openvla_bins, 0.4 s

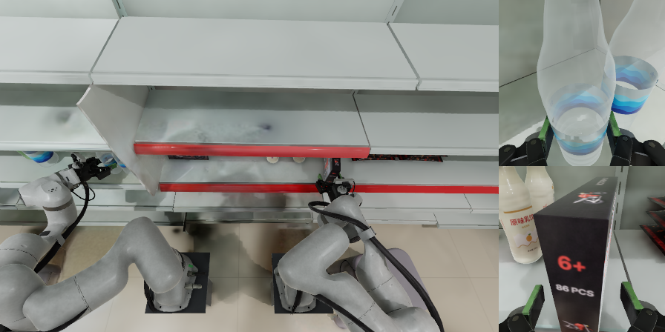R 383 41 1176, -9 -72 69, 100 -7 6, 86. L -662 -19 1156, 54 -41 73, 81 49 -33, 57. Camera 1054, 2 -53 -84

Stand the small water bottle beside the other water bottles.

128 128 128 128 128 128 255 128 128 128 128 129 128 54
